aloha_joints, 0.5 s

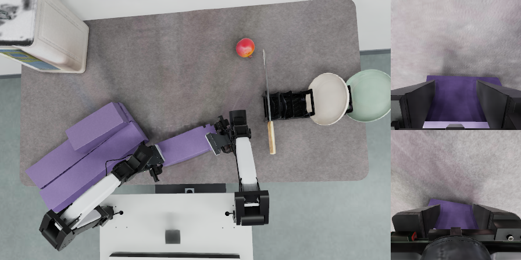R joints 3 106 66 -49 -23 -109, 322 -219 29, 1 39 -92, -93 -34 -15, 59. L joints -43 95 55 -31 8 26, 235 44 30, 11 -33 -94, 94 34 -1, 50. Camera 282 -216 1059, 7 10 -99, -3 -99 -10
[-0.749, 1.665, 0.964, -0.547, 0.147, 0.446, 0.54, 0.045, 1.852, 1.159, -0.857, -0.401, -1.901, 0.64]

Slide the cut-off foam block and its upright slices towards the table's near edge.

[-0.742, 1.518, 0.813, -0.534, 0.157, 0.475, 0.55, 0.133, 1.740, 1.022, -0.774, -0.408, -1.774, 0.64]
